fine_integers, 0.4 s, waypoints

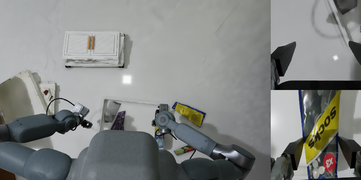R 281 -158 98, 10 -1 -99, -1 -100 1, 57. L 271 275 152, 18 -9 -98, -47 -88 -1, 83. Camera 36 -27 1518, 30 2 -95, 5 -100 0
28065,-15764,9768,31309,-115,1580,5673,27146,27527,15230,29947,-7427,3015,8328

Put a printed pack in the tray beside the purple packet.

31359,-8104,8494,31015,-3592,1488,4370,27122,27524,15219,29949,-7434,3027,8377
